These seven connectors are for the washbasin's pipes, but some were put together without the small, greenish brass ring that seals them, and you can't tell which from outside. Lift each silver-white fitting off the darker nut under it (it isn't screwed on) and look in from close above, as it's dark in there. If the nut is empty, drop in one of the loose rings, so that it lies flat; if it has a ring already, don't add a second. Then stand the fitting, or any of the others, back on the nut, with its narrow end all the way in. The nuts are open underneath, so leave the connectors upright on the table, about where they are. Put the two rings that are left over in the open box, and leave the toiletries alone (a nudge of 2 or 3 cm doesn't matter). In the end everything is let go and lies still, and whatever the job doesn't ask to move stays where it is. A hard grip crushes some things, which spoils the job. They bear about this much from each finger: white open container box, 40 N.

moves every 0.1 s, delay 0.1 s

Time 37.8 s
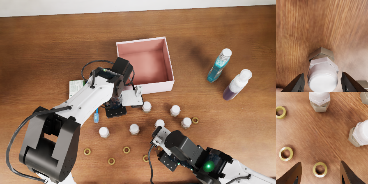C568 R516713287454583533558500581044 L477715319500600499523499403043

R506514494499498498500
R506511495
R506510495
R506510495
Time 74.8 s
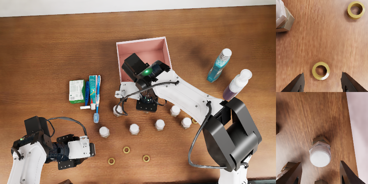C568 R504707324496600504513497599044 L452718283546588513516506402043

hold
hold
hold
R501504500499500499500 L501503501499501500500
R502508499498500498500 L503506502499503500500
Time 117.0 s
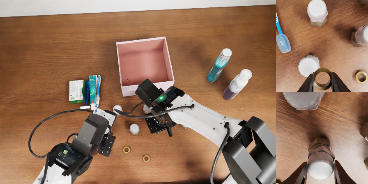C568 R517714306500600500594500535031 L471704297518587546593500463020

R499501501500511500490
R499501500500507500490
R499501500500504500490
R500501500500503500490
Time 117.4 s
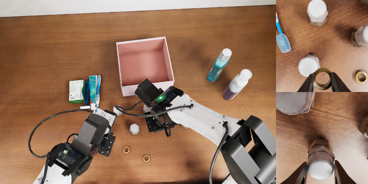C568 R517714306500600500596500527031 L471704297518587546593500463020

R500501501
R500501500499502500514
R500501500499501500514
R499497500500501501511
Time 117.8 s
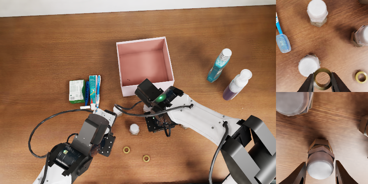C568 R517714306501600499597500525043 L471704297518587546593500463020

R499492501
R499485501503500503500
R499480501504500504500
R497471505506492504500
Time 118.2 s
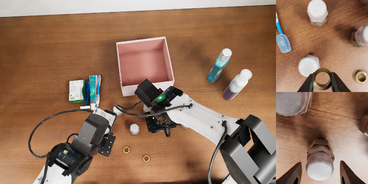C568 R517714306500600500597500525044 L471704297518587546593500463020

R496466509506485504500
R500469514506479503500
R505474519506476503500
R515485513503474500500
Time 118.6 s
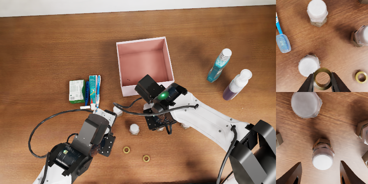C568 R516707309497600504593502537044 L471704297518587546593500463020

R521494507501472498500
R520495506501471498500
R519495507501471498500
R519495507501471498500
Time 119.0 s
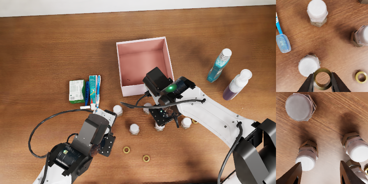C568 R521707313497600503582500557044 L471704297518587546593500463020

R518495508502470498500
R518495508502470498500
R518495509502470498500
R516492512503471499500
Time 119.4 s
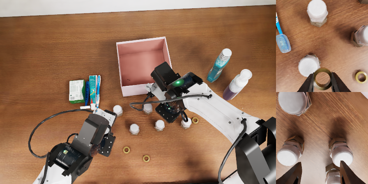C568 R526707316498600503565499576044 L471704297518587546593500463020

R513490513504474499500
R509488513504477500500
R506492510504482500500
R506496506503487500500
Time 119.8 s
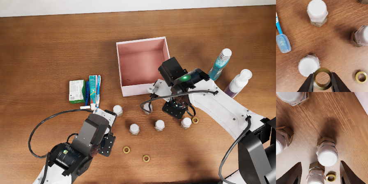C568 R529706319497600504549497587044 L471704297518587546593500463020

R506500502501490499500
R507503500500492499500
R507505498500493499500
R508508497499494498500
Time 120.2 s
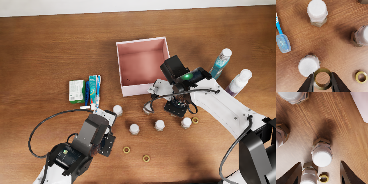C568 R529706321496600506543496590044 L471704297518587546593500463020

R508507495498495498500
R507505496499496498500
R507505496499497498500
R506505496499497498500
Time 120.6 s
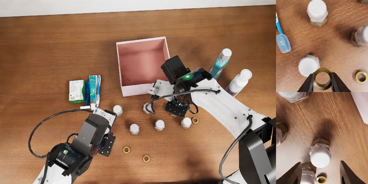C568 R530707321497600506541496591044 L471704297518587546593500463020

R506504496499497498500
R506503496499498498500
R505502497
R503501498
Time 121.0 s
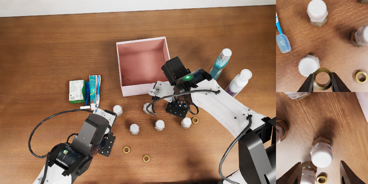C568 R531708320497600505539497592044 L471704297518587546593500463020

R502500499
hold
hold
hold
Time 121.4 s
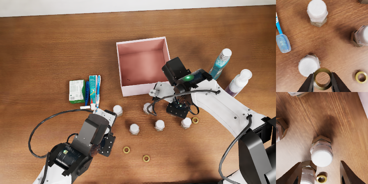C568 R531708320498600505539496592044 L471704297518587546593500463020

hold
R501504500499500500500
R502507500498500499500
R502510501497501499500
R501509501
R500510501
R499509501498500500500
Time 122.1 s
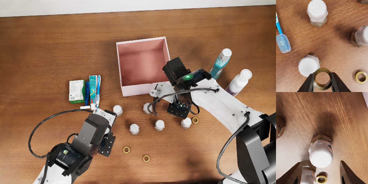C568 R532710320499600503539498592044 L471704297518587546593500463020

R499511501
R499512500497500499500
R498509500
R498506500
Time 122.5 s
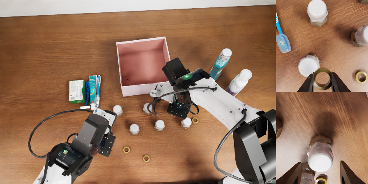C568 R532713320500600501539499592044 L471704297518587546593500463020

R498503501
R497503501
R497503501
R497502501
R498501502
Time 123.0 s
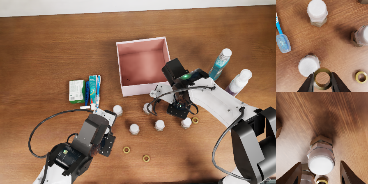C568 R533714319501600500539500592044 L471704297518587546593500463020

R498500502
R498499502
R498499501
R499499501
R499499502
R499499502
R499499502
R499498502
R499498502
R497498502501499501500
R495498502502499501500
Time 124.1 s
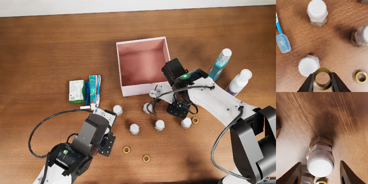C568 R532714320500600500539500592044 L471704297518587546593500463020

R497498502
R498498500
R498498500
R498498500
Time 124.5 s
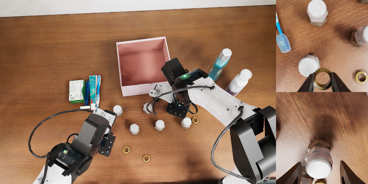C568 R532714320500600501539499592044 L471704297518587546593500463020

R498498500
R498498500
R499498500
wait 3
R500499500500500500475
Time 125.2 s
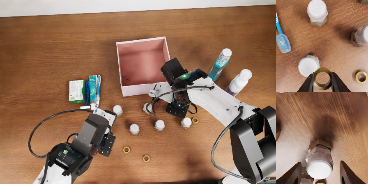C568 R531714320500600501539499592044 L471704297518587546593500463020

R500499500500500500475
R500499500500500500487
R500499500500500500490
R500499500500500500490
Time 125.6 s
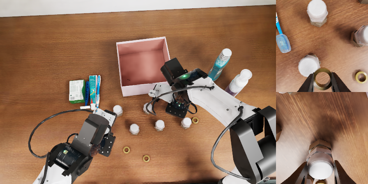C568 R531714320500600501539499592031 L471704297518587546593500463020

R500499500500500500490
R499496500501500501490
R499493501502500501490
R500488501503500502490
R500484501504500502490
R500478500506500503490
R501475499506500503490
R510476494503502501490
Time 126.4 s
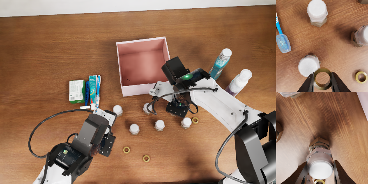C568 R531708321497600506539495592031 L471704297518587546593500463020

R519478490499504500490
R520485492498505499490
R516490497499505500490
R512493499500504500490
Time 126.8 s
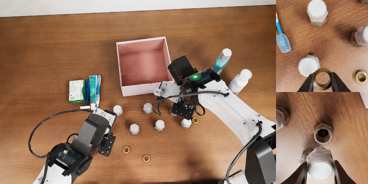C568 R536704318498600504542497591031 L471704297518587546593500463020

R511494498500504500490
R512494498500504500490
R512494497499504499490
R510496498499503499490
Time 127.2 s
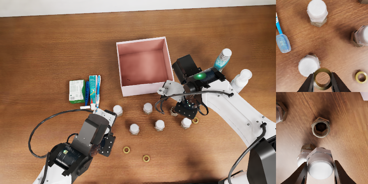C568 R538703317499600502544498590031 L471704297518587546593500463020

R507496499
R505496501
R504496501
R504496501
R504496501
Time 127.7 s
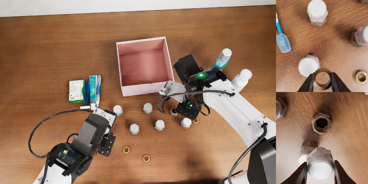C568 R539703317500600501545499589031 L471704297518587546593500463020

R503496501
R502497501
hold
hold
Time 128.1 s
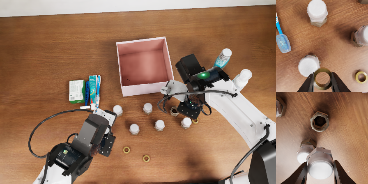C568 R540702317499600502546498589031 L471704297518587546593500463020

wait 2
R507500497 L508495505501501499490
R515499495 L516491511502502498490
R527499490 L529488517503504498490
R536503484498498499490 L537484522504505497490
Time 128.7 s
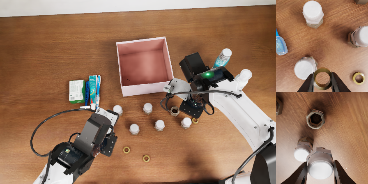C568 R542700318498600505548497588031 L474705298520587546592500460020

R529507482496497499490 L529486518503503498490
R528509482496495499490 L529488517503502498490
R530509481496495499490 L534490519503503499490
R536508479495495499490 L540491522503504499490
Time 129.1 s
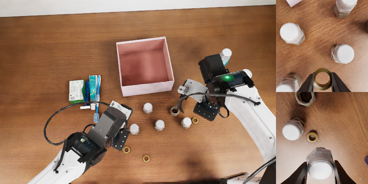C568 R555699315500600505550496587031 L486704302525587543588498453020

R524508483496495499490 L528492517503502499490
R521508484496494499490 L528492517503502499490
R522509483496495500490 L533491518503504499490
R528509482495496500490 L542491522503505499490
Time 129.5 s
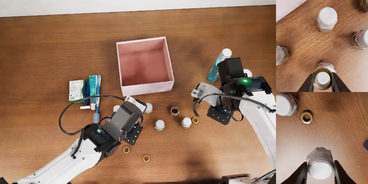C568 R565698312501600505550495587031 L496704306527587542585498448020

R519509484496495500490 L530492517503503499490
R513510486495494500490 L530492516503504499490
R511510486495495500490 L534492518503505499490
R514509486495496500490 L543492521503506499490
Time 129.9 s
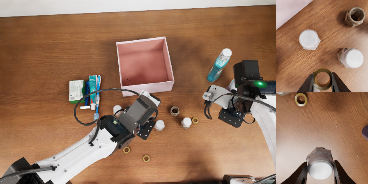C568 R571698310501600504549496587031 L507704311529587541583498444020

R509509487496496501490 L531493516503504499490
R503510489496496501490 L532493515503505499490
R498510490496496501490 L536493516503506499490
R497511490496497501490 L544494519503508499490
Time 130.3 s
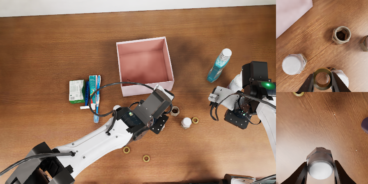C568 R574697309502600504548495588031 L517704315532586540580498440020

R497510490496498501490 L543501518502509500490
R497510491496498501490 L540506516502509500490
R498508494497498501490 L534508513502508500490
R498505497 L525505509501506499490
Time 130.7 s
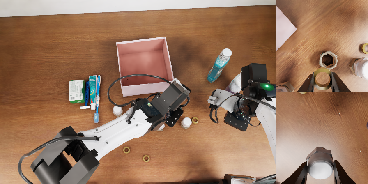C568 R574699307501600502547498588031 L529707320533586538575500434020

R498503498 L515505505501505499490
R498502499 L509506503501503499490
R498502500 L505509501500503500490
R499502500 L502513498499503501490
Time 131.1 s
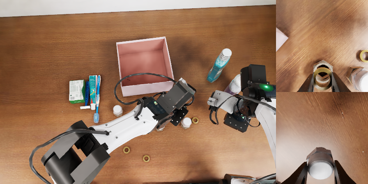C568 R574700306501600501546498589031 L532709321535586538574500433020

L500514497499503502490
L499515496499502502490
L497518495498502503490
L496519494498502503490
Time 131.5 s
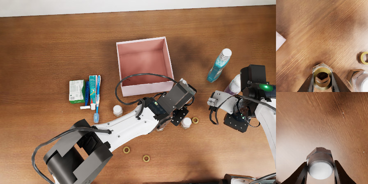C568 R574700306501600501546499589031 L532710321536585538573500432020

L496517494498502503490
L497514495498502503490
L498511496499502502490
L499509497
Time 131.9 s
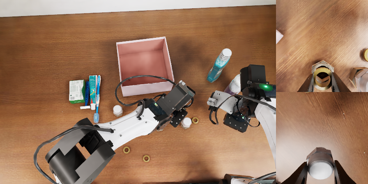C568 R574700306501600501546499589031 L531713321535586537573500432020

L499508497
L499508496
L498508496
L499507497
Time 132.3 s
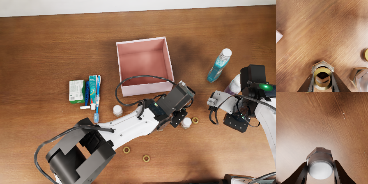C568 R574700306501600501546499589031 L531714320534586537573500431020

L499505498
L500502499
hold
hold
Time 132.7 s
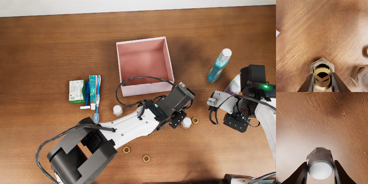C568 R574700306501600501546499589031 L531715320534587536572500431020

hold
L501502500
L501504501
L500505500
L500506500
L500504500
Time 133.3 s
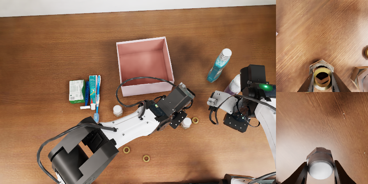C568 R574700306501600500546499589031 L531716320534587536572500431020

L500503501
hold
hold
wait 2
L500500500499500500525
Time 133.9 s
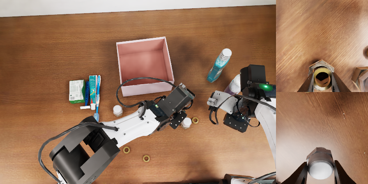C568 R574700306501600500546499589031 L531717320534587536572500431020

L500500501499500500525
L500500501500500500516
hold
hold
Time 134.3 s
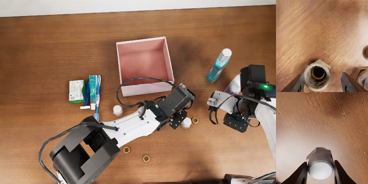C568 R574700306501600500546499589031 L532717320535587535572500430043

hold
L500495501
L500490501501499499500
L495476497
L490464493
L493464496
L500467502504499496500
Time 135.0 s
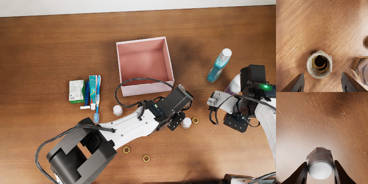C568 R574700306501600500546499589031 L529713318533588534572500430043

L501479502503499497500
L501484502502499498500
L502483503502499497500
L502483503502499497500
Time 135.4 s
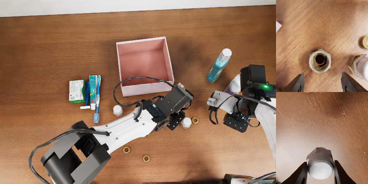C568 R574700306501600500546499589031 L528712317532589533572500430043

L503482504503499496500
L504485504503499497500
L503491503
L502496502
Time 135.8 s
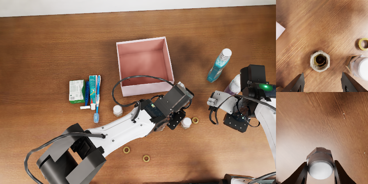C568 R574700306501600500546499589031 L529708318535587535572500430043

hold
hold
R493497506501499500490 L498496499
R487494511503499500490 L494493496
R478492516504499500490 L486493490
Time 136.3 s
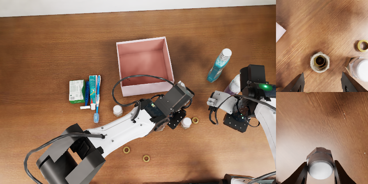C568 R572701306500600500544500590031 L529707318535587536572500430043

R472490521505500500490 L478497484501501499500
R466490524506501501490 L466506475
R462491525506502501490 L460513471
R465492522505503502490 L464514473
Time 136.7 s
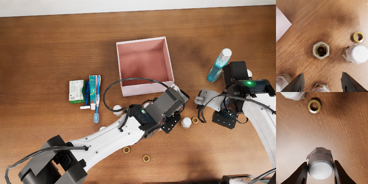C568 R562700310500600501539499592031 L522703311537585537572500430043

R463492522505504502490 L465512475
R461492522505504502490 L463512475500501501500
R460492522505503502490 L462513476
R460493522504504502490 L461513475
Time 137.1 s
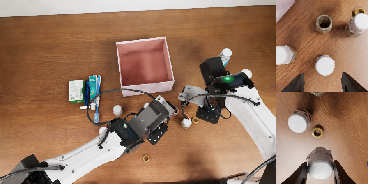C568 R550701314500600502537499593031 L511703303538584539572500430043

R458493522504504503490 L461513474
R459493522505503503490 L462514474498502502500
R462497520505503503490 L462517472498502502500
R465501519504503503490 L461521470497503503500
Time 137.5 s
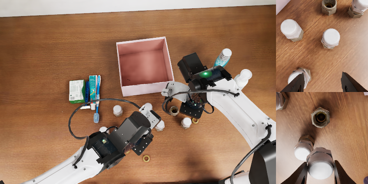C568 R538702318499600503536498593031 L501701297540582541572500431043

R469503517504503503490 L462523470497503504500
R480507511502503502490 L469527476497503503500
R489508506501503501490 L476531481497503503500
R495509503501503501490 L480534483496502504500
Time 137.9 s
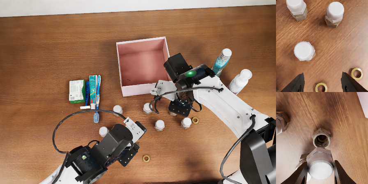C568 R532706320499600502536498593031 L491705290540582541572500430043

R497511500 L484530486497502503500
R498511497499502500490 L487524489497502503500
R498506497 L490523491497502503500
R497502500 L493523493497502503500
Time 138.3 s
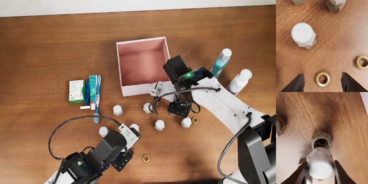C568 R532709320499600502537498593031 L489709287540582541571500430043

R497500501 L493525493497502503500
R497500501 L492526492496502503500
R496500501 L491527492496502504500
R496500501 L492526492496502504500
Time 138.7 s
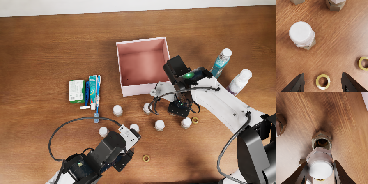C568 R532709320499600502537498593031 L489711288541581542571500430043

R497500501 L492523492496502504500
R498500501 L491521491495501504500
R498499501 L492518492496501504500
L492518492496501504500
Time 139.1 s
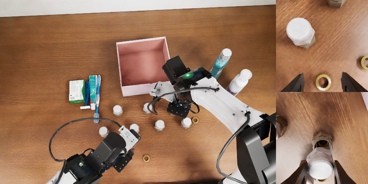C568 R532709320499600502538499592031 L489713288541581542571500429043

L492518492496501504500
L492518492496501504500
L494514494497501503500
L497507497
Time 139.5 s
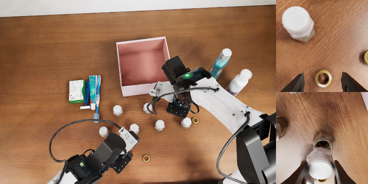C568 R531709320499600502538499592031 L487717286539584539571501429043

L499503499
hold
hold
hold
